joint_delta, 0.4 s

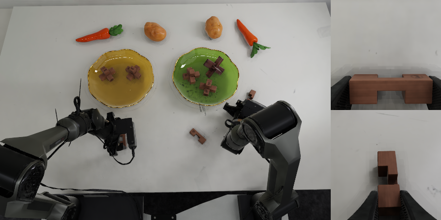R joints 26 120 -25 57 -62 1, 346 -308 17, 76 -45 -47, -51 -86 -1, 18. L joints -22 96 -38 -30 33 86, 225 149 13, 2 -26 -96, -99 -13 1, 61. Camera 0 0 850, 37 -1 -93, -2 -100 0

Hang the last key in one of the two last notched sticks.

R500464504514521469486 L498479489531522466490
